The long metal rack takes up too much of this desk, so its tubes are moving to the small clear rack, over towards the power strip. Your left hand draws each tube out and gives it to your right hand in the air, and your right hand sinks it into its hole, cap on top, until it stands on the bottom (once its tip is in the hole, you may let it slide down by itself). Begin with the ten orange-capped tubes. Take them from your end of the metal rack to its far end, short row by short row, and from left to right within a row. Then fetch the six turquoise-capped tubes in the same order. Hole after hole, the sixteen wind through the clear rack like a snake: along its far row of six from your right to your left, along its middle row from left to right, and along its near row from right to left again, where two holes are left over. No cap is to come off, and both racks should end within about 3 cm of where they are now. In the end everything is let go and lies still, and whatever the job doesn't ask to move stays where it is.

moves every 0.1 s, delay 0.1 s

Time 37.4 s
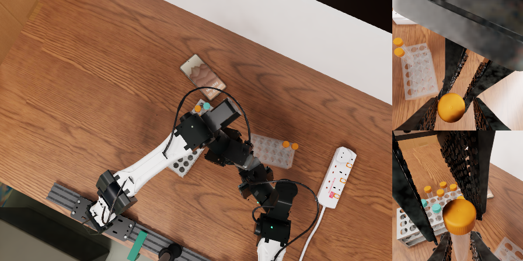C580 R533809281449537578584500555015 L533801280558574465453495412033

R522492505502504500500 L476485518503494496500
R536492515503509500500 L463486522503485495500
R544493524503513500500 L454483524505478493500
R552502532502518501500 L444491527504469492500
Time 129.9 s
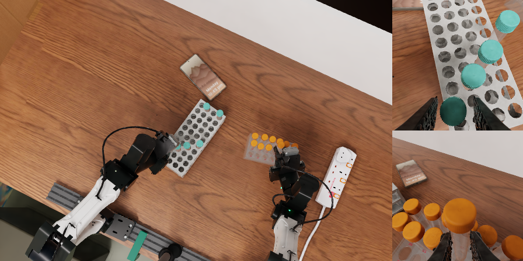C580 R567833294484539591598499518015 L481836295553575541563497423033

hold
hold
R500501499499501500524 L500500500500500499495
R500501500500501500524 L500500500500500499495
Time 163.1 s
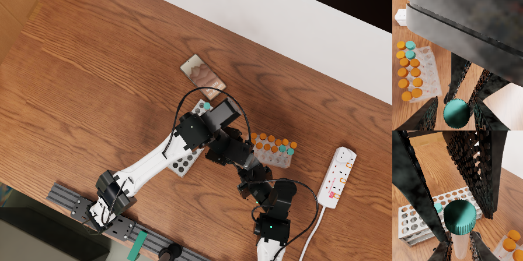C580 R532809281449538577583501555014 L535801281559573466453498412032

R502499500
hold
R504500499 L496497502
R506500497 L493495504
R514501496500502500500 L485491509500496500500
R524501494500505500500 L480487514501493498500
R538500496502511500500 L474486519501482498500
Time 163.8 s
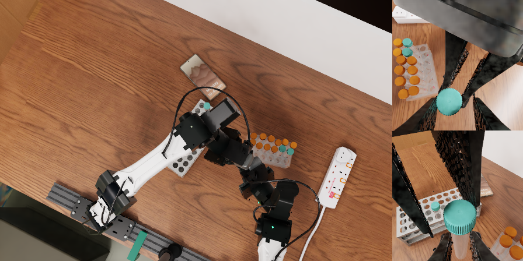C580 R535809281451539578585502553014 L533801281558574466454496411032

R548499498503515499500 L472489520501473498500
R558501499502520499500 L469500520499461500500
R565504500501524499500 L465511522496453502500
R566516501500526500500 L461530526494446503500
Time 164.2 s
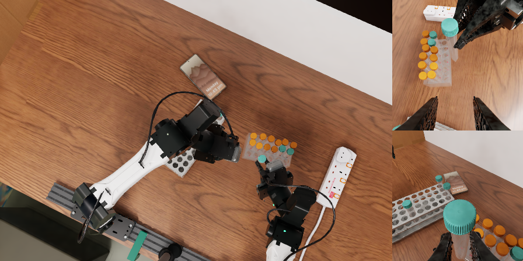C580 R552808281466537587593499537014 L526797286570570486477504403032

R565528501498526501500 L460543531493442504500
R552541500495522503500 L460557531492443504500
R542543499495518504500 L462562530493446503500
R525539500496512503500 L468561524495455503500
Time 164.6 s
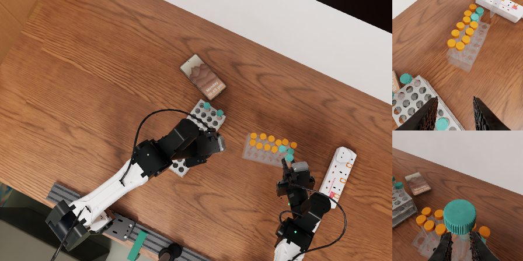C580 R571814283488535593599496514014 L515809293569570521528502404032

R515535501497508503500 L472556520496462503500
R509524502498504502500 L479542515498473502500
R507516503499503501500 L484531511499482502500
R505509502 L490518508500489501500
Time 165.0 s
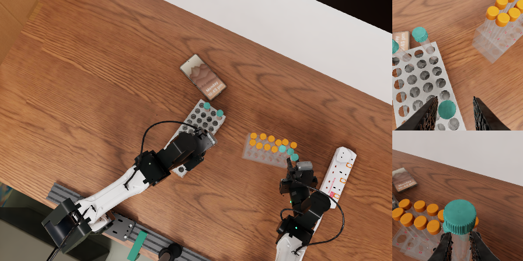C580 R575823284494536593600497507014 L508825297558572539557499418032

R504507500 L493511506500494502500
R503506498 L495508504500496502500
R502506498 L496508504500497502500
R502505498 L496508503500497502500
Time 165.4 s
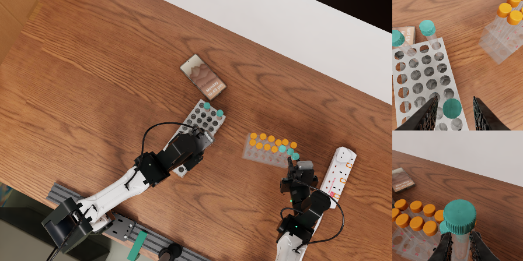C580 R576823284495536593600497507014 L507827298556571542561499421032

R502505498 L496508503500497502500
R501506498 L496507503500497502500
R501505499 L497506502
R501503499 L499504501
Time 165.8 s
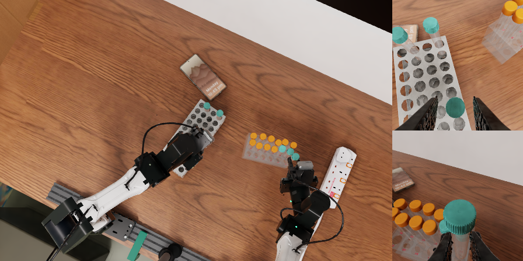C580 R576824284495536593600497506014 L506828298554572544563500422032

L499503500
hold
hold
hold
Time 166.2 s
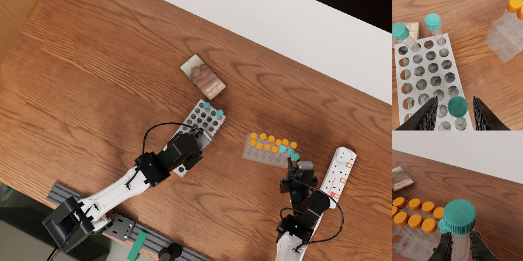C580 R576825284496536593600498506014 L506829298553572544564500423032

hold
R500502500 L501503500499501501500
R499504501 L501507500
R499509502499499501500 L501513500498501503500
R498514503497499501500 L501517500497501504500
R498516503497498501500 L501517500497501504500
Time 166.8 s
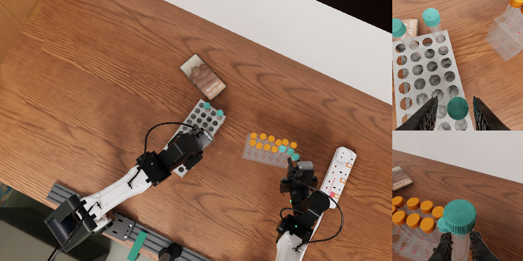C580 R576826284496537593600498505014 L506832299552574543564500423032

R498515503497498501500 L501513500498501502500
R498512503498498500500 L501506500
R498508502 L500503499
R497503502
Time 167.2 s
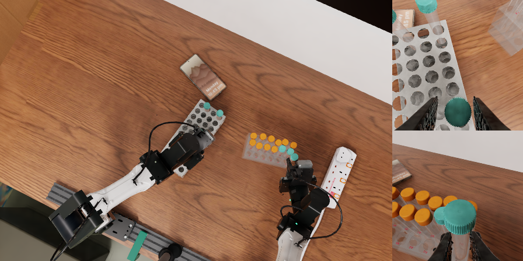C580 R577831285495540591600501505014 L506836299550576542564500423032

R497501501
R497501501
R497501501
R497501501
R497501501
R498501501
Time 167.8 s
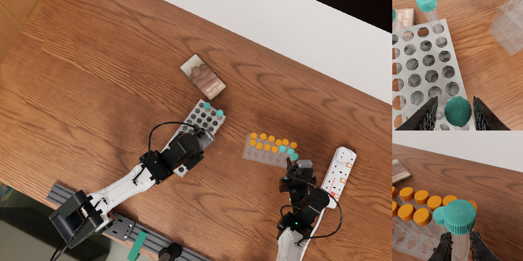C580 R577832285495540592600501506014 L506836299550576542564500423032

hold
hold
hold
hold
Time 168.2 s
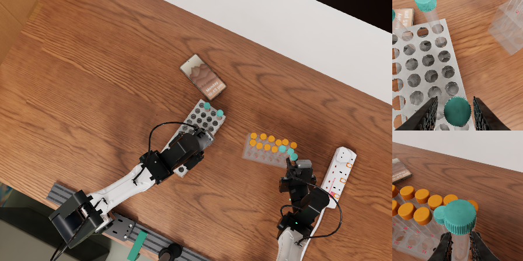C580 R577832285494540591600500506014 L506836299550576541563500423032

R500499500500499500525 L501500500500500501495
R500499500500499500525 L500500500500500501495
R499499501500499500513 L500499501500500500492
L500498501500500500492
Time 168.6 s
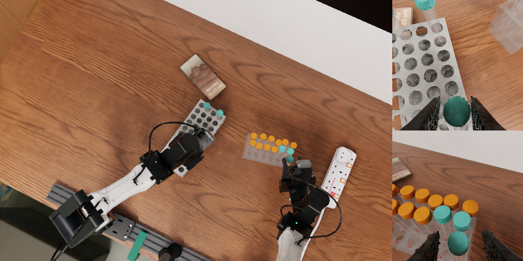C580 R577832285494540591600499507038 L506836298550576541563500423027

L501498500500500500492
L501498500500500500492
L501498500500500500492
R501498501 L500498501500500500495
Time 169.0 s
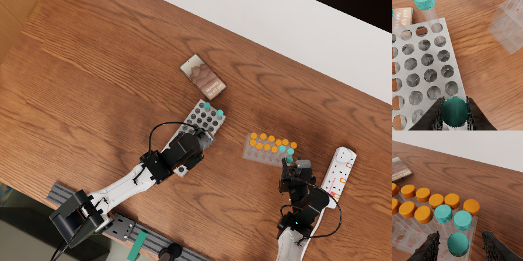C580 R576832285494540591600499507038 L506836298550576541563500423020

R501498501 L500498501500500500495
R502489503502500499500 L504487503501500498506
R504480505 L508476505503500497500
R502470504 L510463506503500496500
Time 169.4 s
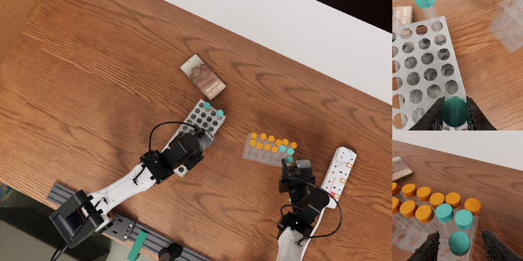C580 R576833285493541591600501508038 L506836298549577540563500423020

R499460502504499498500 L510452507504500495500
R491451498505496497500 L508442506505500494500
R484446496505494497500 L506435505505500493500
R475446493505490497500 L504432504505500493500
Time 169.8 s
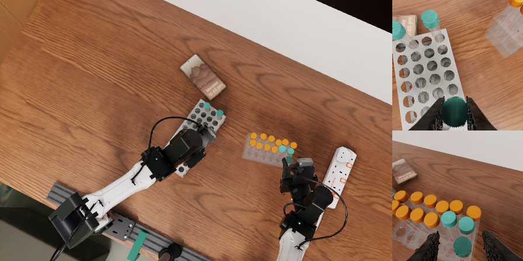C580 R575826284491544589600503509038 L507826299548578540563500422020

R467448492506487497500 L503434502504500494500
R460456491507484497500 L506439499504504495500
R455464490507482497500 L509442497504508494500
R452475488506481498500 L518449492504519494500
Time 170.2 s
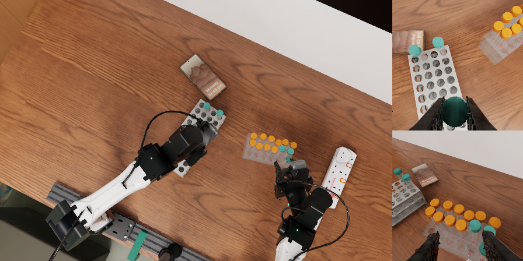C580 R565814281479543588598504521038 L508810298549578539562500421020

R452481487506480498500 L524459486503528495500
R453485486506481498500 L533472482503538496500
R454490485505481499500 L538483478503546496500
R458495486504484500500 L542489474503552495500
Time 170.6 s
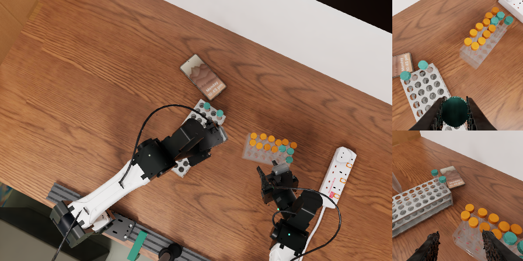C580 R551809277463540584592502540038 L515798294560576525538500408020

R462500487502486500500 L543489471504555494500
R467501494501489500500 L541490471504554493500
R471501500501492500500 L538491472504551492500
R477501507501495500500 L531494475503543491500
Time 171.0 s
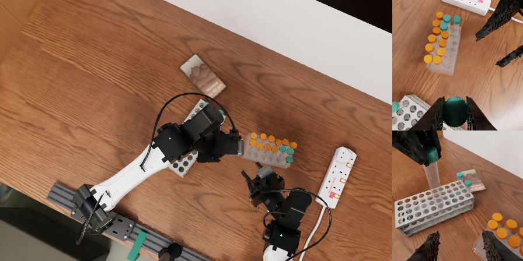C580 R540808276451538578585501553038 L527799288563577490489497401020

R482502512 L525496479502535491500
R488505514 L515498483501524493500
R492503514498503501500 L509499488500515494500
R497499510499504501500 L505498493500508495500
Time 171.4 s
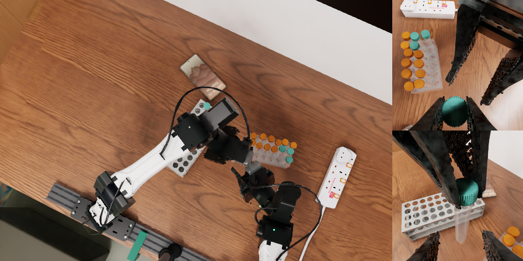C580 R533809279446537576582500558038 L533801283558575470458497409020

R500496507500504500500 L505496495499505496500
R502494505501503500500 L504497496499503497500
R501494505 L504497497499502498500
R501494505 L504497497499502498500
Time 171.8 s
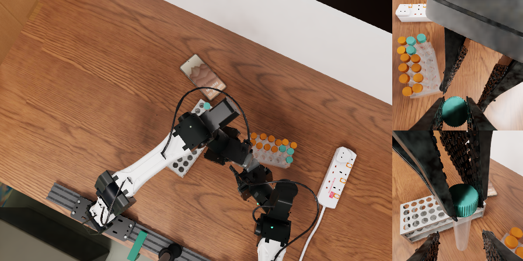C580 R532810280447538576582501557038 L533801282558575468454498411020

R501494504 L504497497499502498500
R501495503 L504497498
R501497502 L502497499
R500498501 L501498499
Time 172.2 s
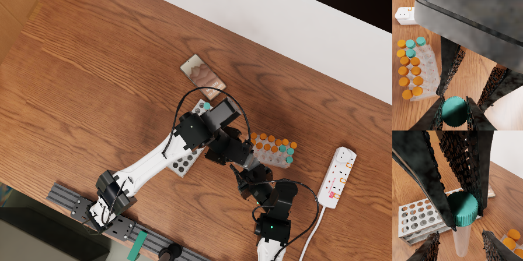C580 R533809281448538577583501556038 L534801281559574467453498412020

hold
hold
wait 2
R500499500500500500495
R500499500500500500495
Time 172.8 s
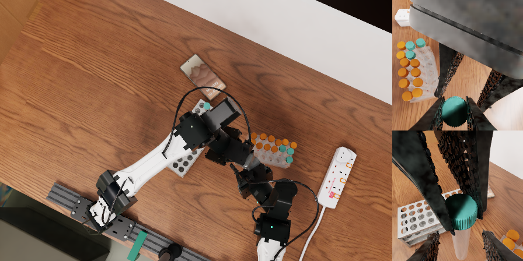C580 R533809281449538577583501555037 L535800281559573466453498412020

R500499500500500500492
R500500500500500500492
R500500499500500500492
R500500499500500500492
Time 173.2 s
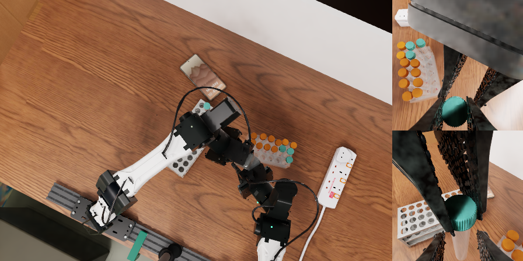C580 R533809281449537577583501555026 L535800281559573466453498412020

R500500499500500500492
R500500499500500500492
R500500499500500500492
R500500500500500500493
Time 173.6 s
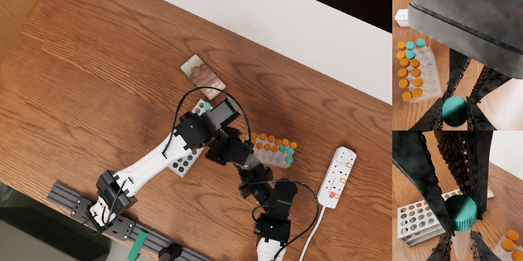C580 R533809281449537577583501555015 L535800281559573466453498412020

R500500500500500500494
R500500499500500500495
R500500499500500500495
R500500500500500500506
hold
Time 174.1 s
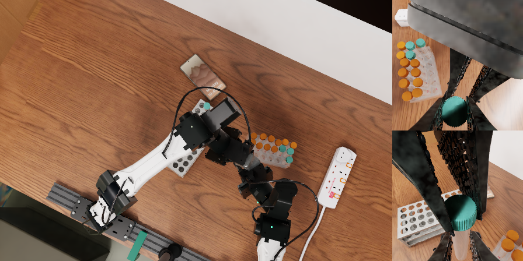C580 R533809281449537577583501555014 L535800281559573466453498412020

hold
hold
L500500501500500500514
L500500501500500500512
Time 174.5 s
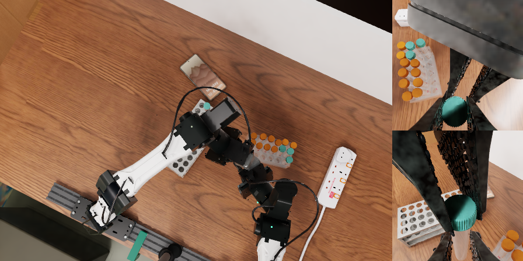C580 R533809281449537577583501555014 L535800281559573466453498412023

L500500500500500500507
hold
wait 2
R502500498 L496499502
R504501497 L493497504
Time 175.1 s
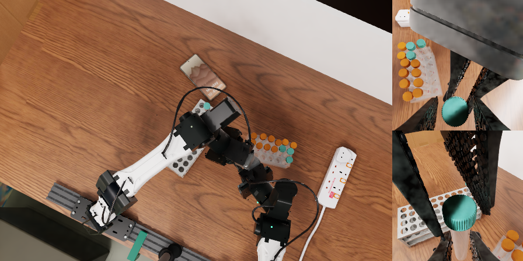C580 R533809281449537577583501555014 L534800281559573466453498412032

R514502496500503500500 L487493512500496499500
R523502495500505500500 L482489521501492498500
R539503498500512500500 L478489535501481497500
R548505501500517500500 L476489541501472496500
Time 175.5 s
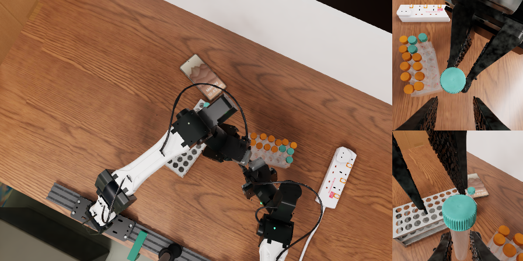C580 R538808281453537580586501551014 L532800285560573469456497410032

R557512504501522499500 L473495548500462497500
R563522506499526500500 L470504554498454498500
R560539504496526502500 L467523560495447499500
R555552504493524504500 L465538563493443500500
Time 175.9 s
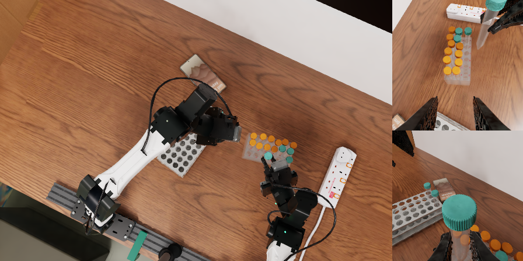C580 R555807284473532591595494531014 L527799302573568496489506401032

R540556501492518505500 L464551561492445500500
R528552500493512505500 L464556559492447500500
R517544499494507504500 L466555548493454500500
R511539499495505503500 L470551540495461500500
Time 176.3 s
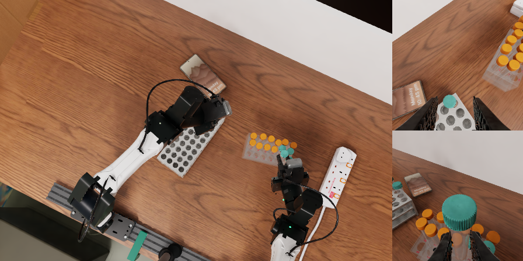C580 R567818286487533593599496515014 L520814320569566529537502407032

R508528499496503502500 L476545526496473501500
R507519499497503502500 L480541516495481503500
R506514498497502502500 L483527509497488503500
R505513497497502501500 L487515507498491502500
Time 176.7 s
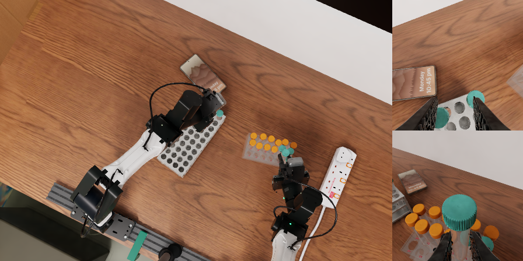C580 R569823287488533594599496514014 L517826326562566542557499418032

R505513497497502502500 L488510506499493501500
R505513497497502502500 L489509505499494501500
R505513497497502502500 L489509504499495501500
R505513497497502502500 L489510504499495502500
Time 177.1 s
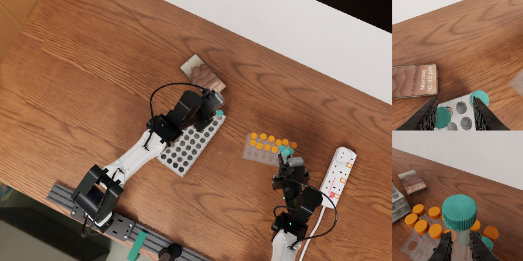C580 R569823287488534594599496513014 L516827326561567544559498420032

R504511497498502501500 L491507504500496501500
R502508497 L494503503
R500507497 L497501501
R500504498
